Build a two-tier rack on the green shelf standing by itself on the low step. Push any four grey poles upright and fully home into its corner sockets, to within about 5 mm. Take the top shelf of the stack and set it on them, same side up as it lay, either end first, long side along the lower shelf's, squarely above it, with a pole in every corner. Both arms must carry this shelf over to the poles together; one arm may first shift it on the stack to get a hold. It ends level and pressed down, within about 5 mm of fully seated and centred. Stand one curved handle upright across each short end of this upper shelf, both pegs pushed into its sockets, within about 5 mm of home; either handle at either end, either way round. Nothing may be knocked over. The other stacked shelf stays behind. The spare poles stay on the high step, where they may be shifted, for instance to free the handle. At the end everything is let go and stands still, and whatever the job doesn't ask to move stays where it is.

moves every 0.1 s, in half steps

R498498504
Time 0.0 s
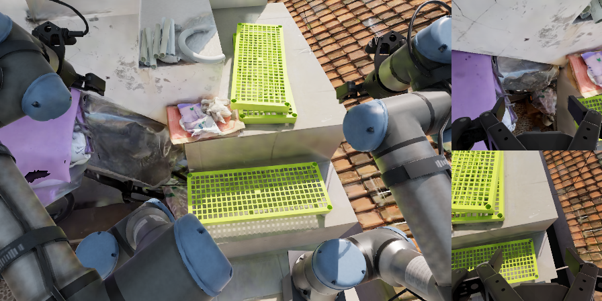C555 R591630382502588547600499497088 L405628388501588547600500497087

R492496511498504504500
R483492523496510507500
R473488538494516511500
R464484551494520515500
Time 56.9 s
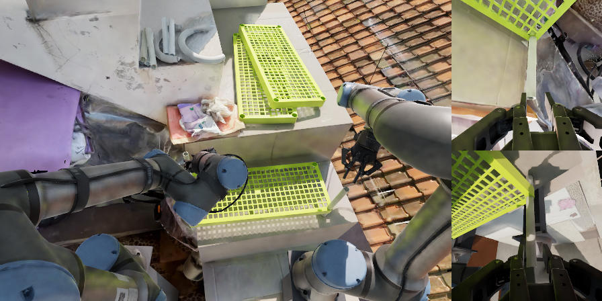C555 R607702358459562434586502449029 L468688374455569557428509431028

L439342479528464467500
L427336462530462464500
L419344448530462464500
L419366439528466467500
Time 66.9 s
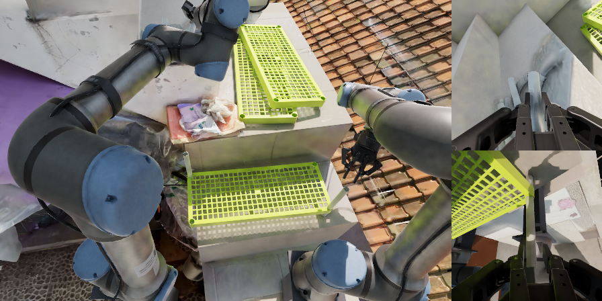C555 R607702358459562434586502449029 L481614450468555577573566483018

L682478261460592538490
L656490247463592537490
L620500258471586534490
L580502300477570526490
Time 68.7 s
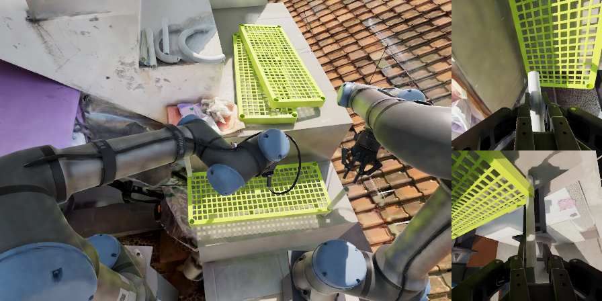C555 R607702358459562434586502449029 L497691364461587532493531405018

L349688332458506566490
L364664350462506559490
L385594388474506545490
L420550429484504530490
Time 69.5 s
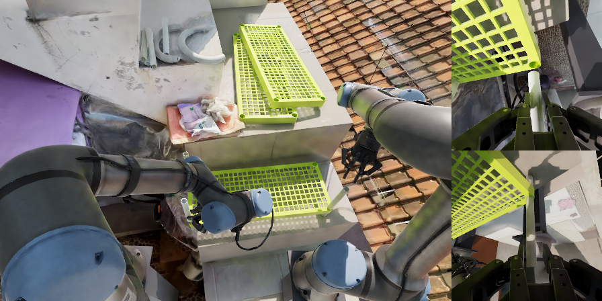C555 R607702358459562434586502449029 L469719335431570515481502402018

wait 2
L500502500
L503504499
L503506499
L503506499
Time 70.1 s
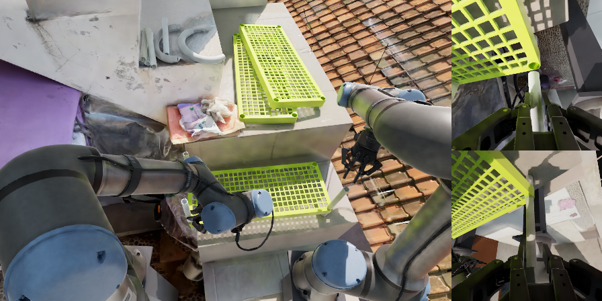C555 R607702358459562434586502449029 L469720334431570515481502402018

L503504499
L503506499
L504506497
L504506500
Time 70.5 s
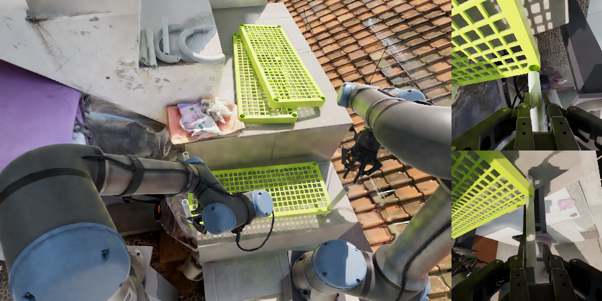C555 R607702358459562434586502449029 L470721334431570515481502402018

L503504499
L504504500
L504506500
L505506498
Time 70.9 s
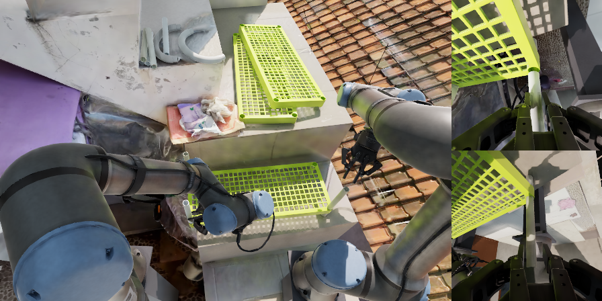C555 R607702358459562434586502449029 L470722334430570515481502402018

L504506500
L503504499
L503504499
L503504499
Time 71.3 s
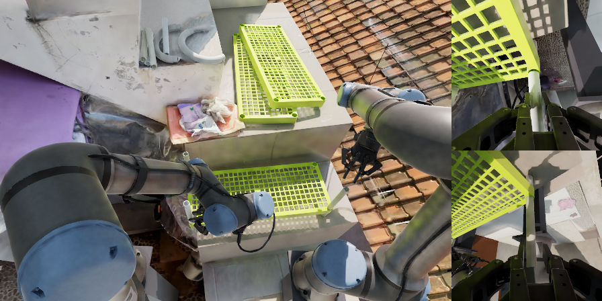C555 R607702358459562434586502449029 L471723334431570515481502402018

L501504498
L499504502
L497504501
L495504502
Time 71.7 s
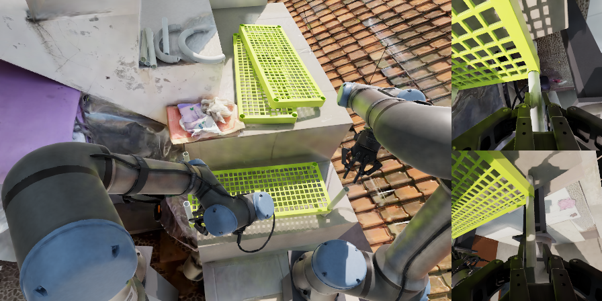C555 R607702358459562434586502449029 L471723334431570515481502402018

L495504502
L495504502
L496504500
L496502500
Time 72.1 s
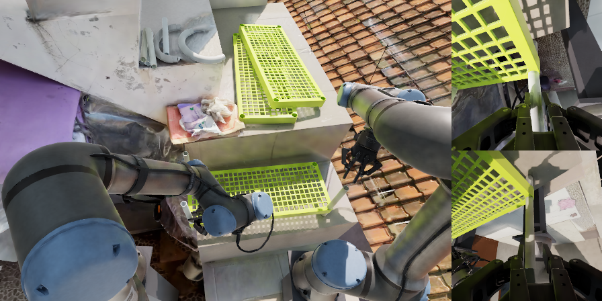C555 R607702358459562434586502449029 L470724334431571515481502402018

L496504500
L494504499
L495504502
L496502500
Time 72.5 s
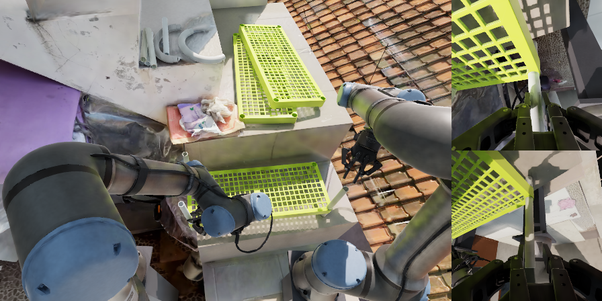C555 R607702358459562434586502449029 L469724334431570515481502402018

L497504501
L497504501
L499506502
L500506500
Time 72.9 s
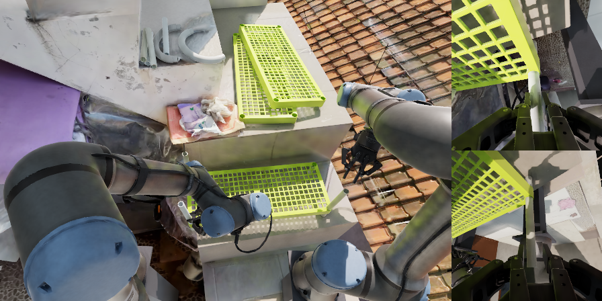C555 R607702358459562434586502449029 L469725334431570515481502402018

L502506501
L502506501
L502506501
L502504501
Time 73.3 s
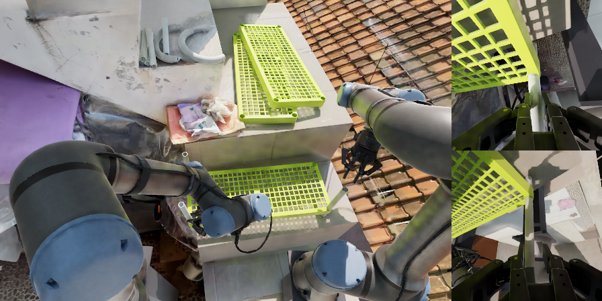C555 R607702358459562434586502449029 L469726334431570515481502402018

L503504499
L503504499
L503506499
L504504502
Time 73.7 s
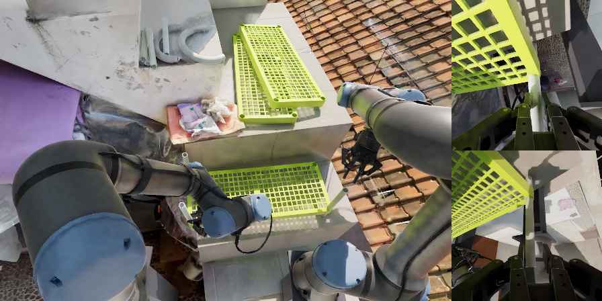C555 R607702358459562434586502449029 L469727334430570515481502402018

L502504501
L502504501
L502506501
L502508501
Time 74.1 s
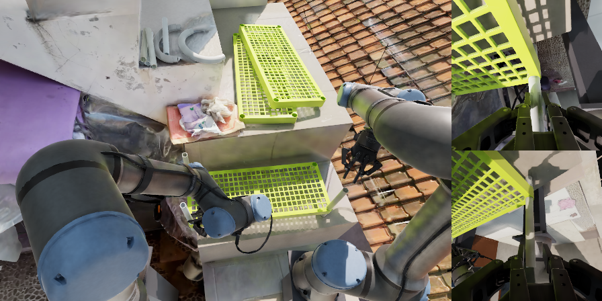C555 R607702358459562434586502449029 L469727334431570515481502402018

L500508500
L500506500
hold
L500504500
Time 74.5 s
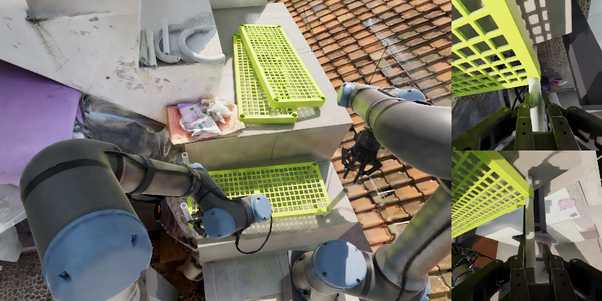C555 R607702358459562434586502449029 L470728334431570515481502402018

L500506500
L500506500
L500504500
L500504500
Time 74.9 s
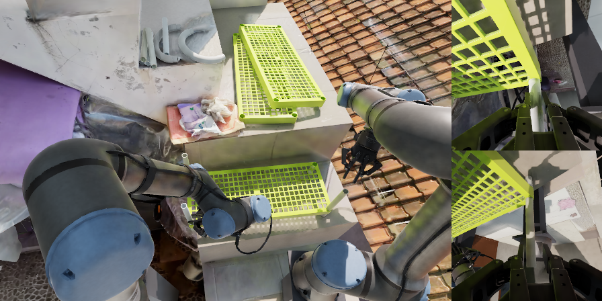C555 R607702358459562434586502449029 L470729334431570515481502402018

L500506500
L500506500
hold
hold
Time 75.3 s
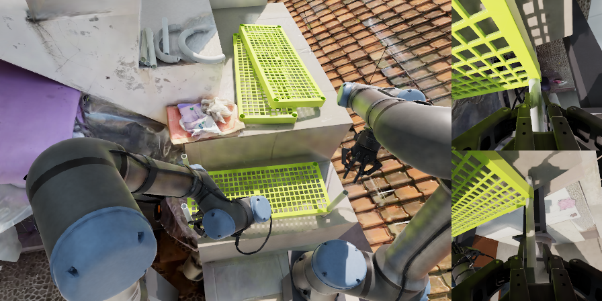C555 R607702358459562434586502449029 L470730334431570515481502402018

hold
hold
L500500500500498500514
L500500500500498500511
L500500500500500500511
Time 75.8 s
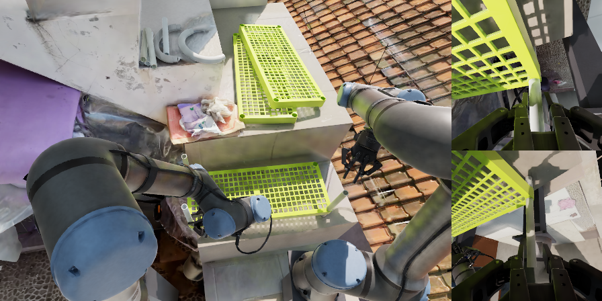C555 R607702358459562434586502449029 L470730334430570514482502402025

hold
hold
hold
hold
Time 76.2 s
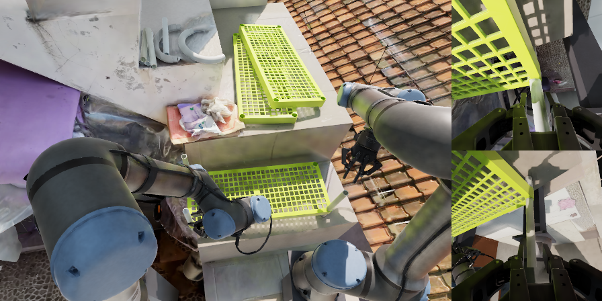C555 R607702358459562434586502449029 L470730334431570515481502402029

hold
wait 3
L515478497500500500516
L531458493500500500516
L555428490500500500540
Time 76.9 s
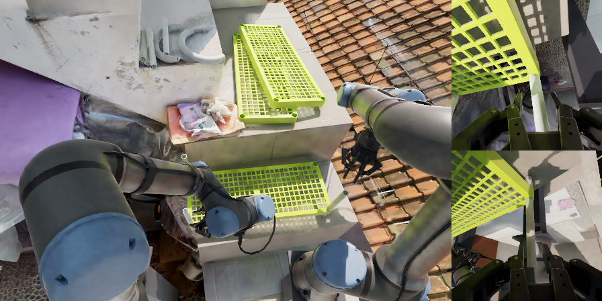C555 R607702358459562434586502449029 L473725333430570515481502402044

L566414487500500500528
L548438491500500500524
L522472496501498498512
hold
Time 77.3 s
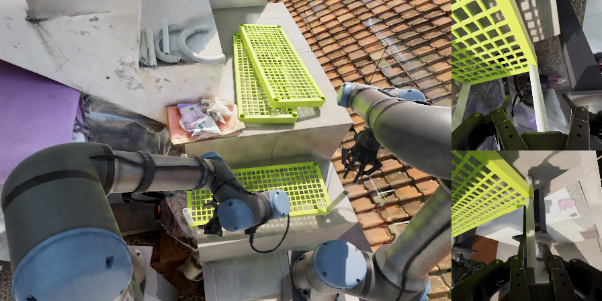C555 R607702358459562434586502449029 L480716332430570515481502402070

hold
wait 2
R496494507504496497500
R486474522511488488500
R467444546524476476500
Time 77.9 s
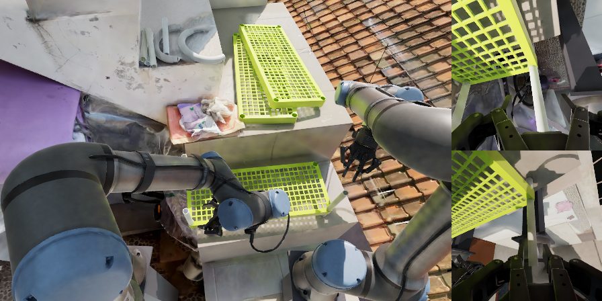C555 R606701359462564434587502451029 L480716332430570514482502402070

R448410565537466468500
R426380576549458463500
R407356578561456462500
R393338570570456467500
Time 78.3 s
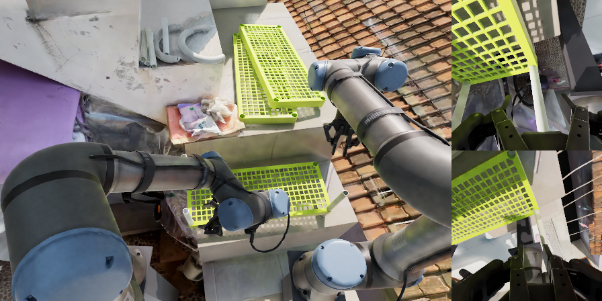C555 R592678373497589454596491475029 L480716332430570514482502402070

R385326555574460476500
R385322534574466485500
R395332515571472494500
R414352500563478501500
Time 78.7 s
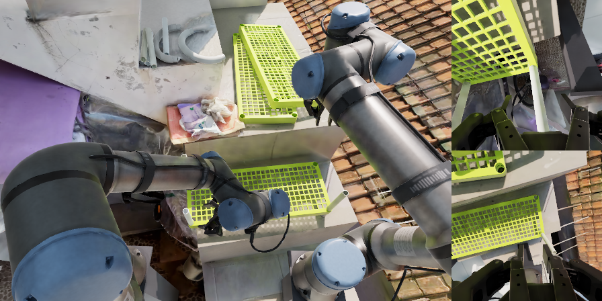C555 R574650379511599493599488490029 L480716332430570514482502402070

R438384492547484505500
R462424491529490504500
R482466495512496502500
R496490500
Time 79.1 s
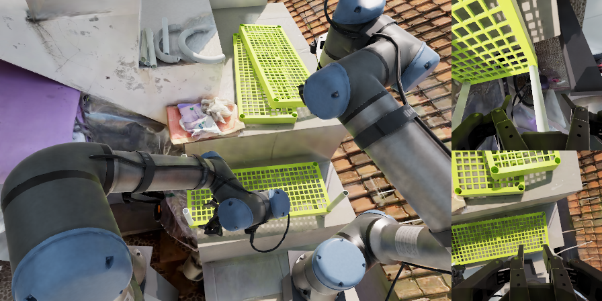C555 R566635378509598516600492495029 L480716332430570514482502402070

hold
hold
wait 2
R493496510502500501500
R472490535508498502500
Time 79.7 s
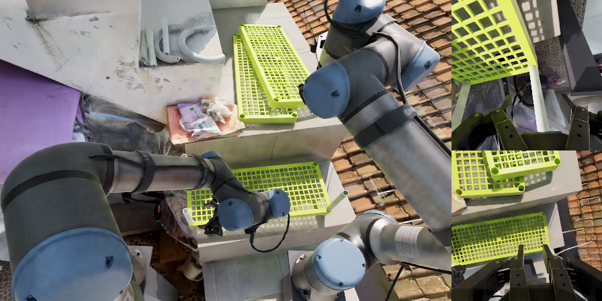C555 R566635378509598516600492495029 L480716332430570514482502402070

R443482574513496505500
R411474614521492507500
R381468645528492508500
R353466667533490511500
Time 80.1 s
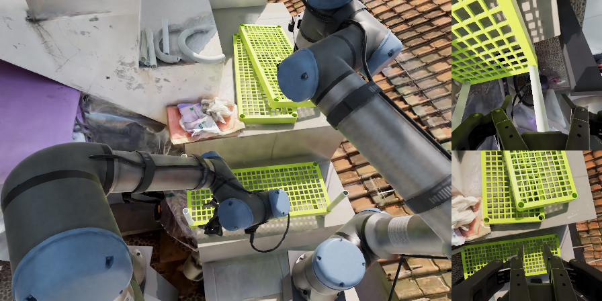C555 R548629400503595531600497499029 L480716332430570514482502402070

R327466678535490511500
R307468683537490515500
R289472678539490516500
R281480667540492519500
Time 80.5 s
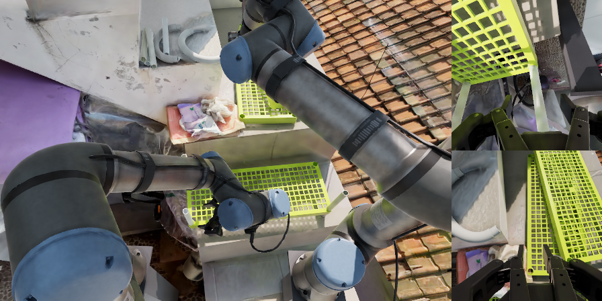C555 R513624433492585552600506505029 L480716332430570514482502402070

R278488652539492520500
R282498631536494521500
R293506610534494520500
R310512586530494520500
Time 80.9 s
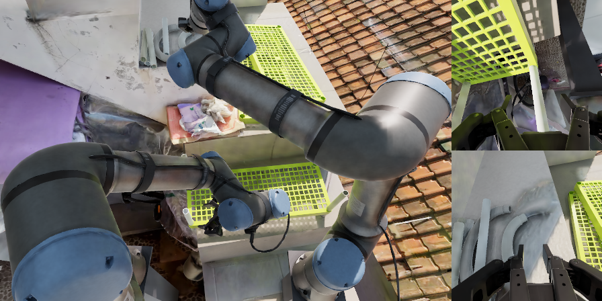C555 R474623456479569569598517512029 L480716332430570514482502402070

R337516566526496518500
R367518547519496515500
R400516531514498512500
R437510517510498507500
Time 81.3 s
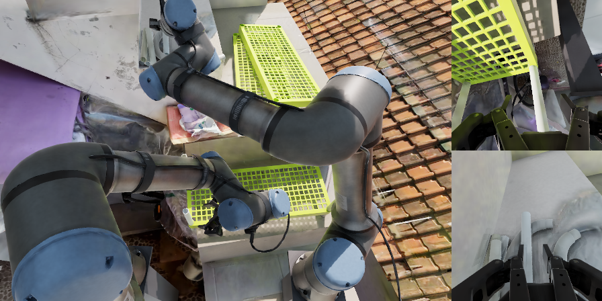C555 R453626464472558576596524517029 L480716332430570514482502402070

R472506506
R493502501
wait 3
R499504502
R499506502
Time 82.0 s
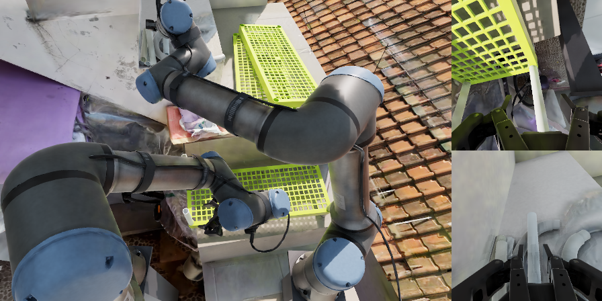C555 R449626465471556578595525517029 L480716332430570514482502402070

R499506502
R499506502
R498506504
R500508504
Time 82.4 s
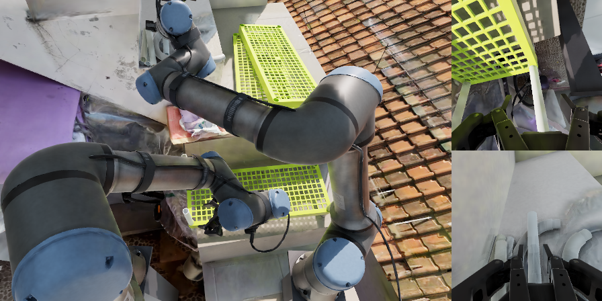C555 R449627465471556577595525517029 L480716332430570514482502402070

R500506504
R501504503
R501506503
R499506502
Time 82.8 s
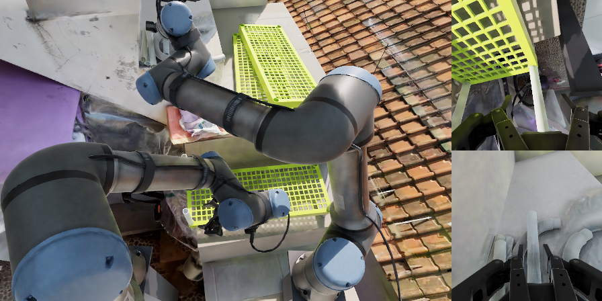C555 R449628466471556578595525517029 L480716332430570514482502402070

R499508502
R499508502
R499508502
R499508502
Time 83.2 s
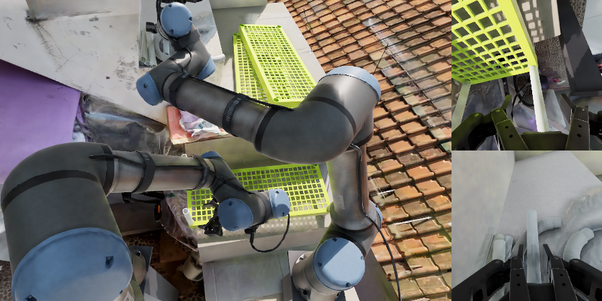C555 R449629466471556578595525517029 L480716332430570514482502402070

R499508502
R500506500
R500506500
R500506500
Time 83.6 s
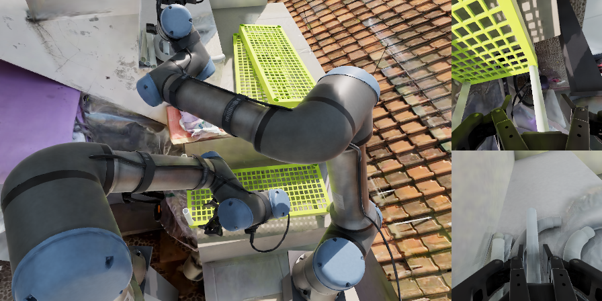C555 R449630466471556578595525517029 L480716332430570514482502402070

R497504501
R497506501
R497508501
R497506501
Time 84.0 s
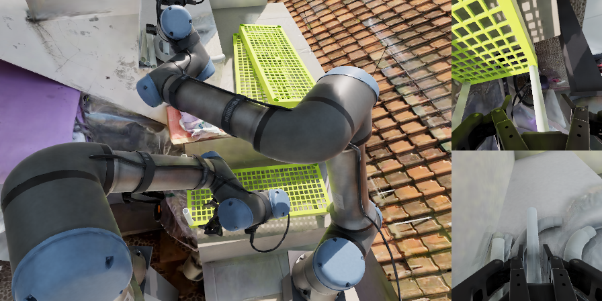C555 R449630466471556578595525517029 L480716332430570514482502402070

R497508501
R497506501
R499506502
R499508502
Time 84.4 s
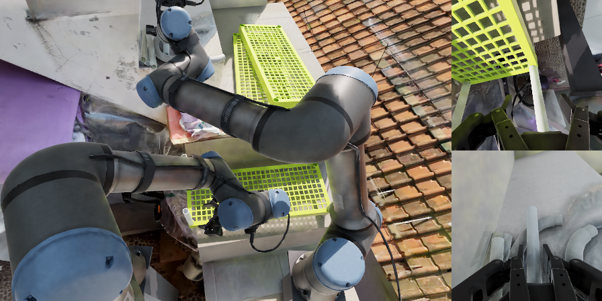C555 R448631466471556578595525517029 L480716332430570514482502402070

R497508501
R498506499
R500506500
R500506500
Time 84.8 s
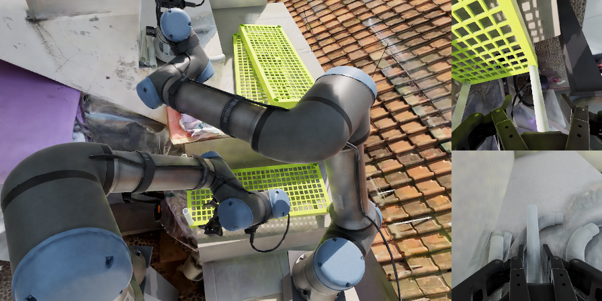C555 R448632466471556577595525517029 L480716332430570514482502402070

R499506502
R497508501
R499506502
R500504500
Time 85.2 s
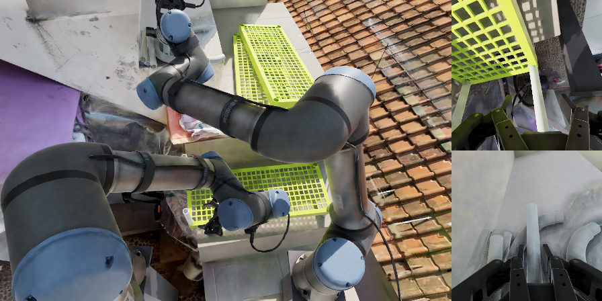C555 R448633467471556578595525517029 L480716332430570514482502402070

R500504500
R498506499
R497506501
R497506501
R498504499
hold
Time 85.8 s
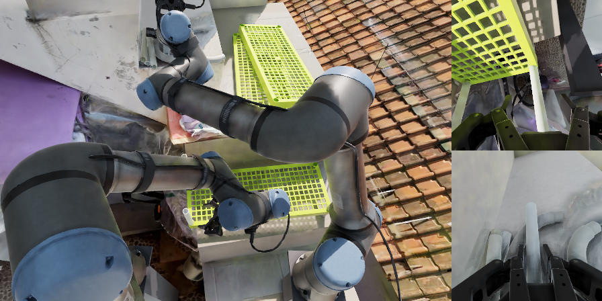C555 R448634467471556578595525517029 L480716332430570514482502402070

hold
R500502500500500500493
R500500500500500500493
R500500500500500500471
R500498500500500500478
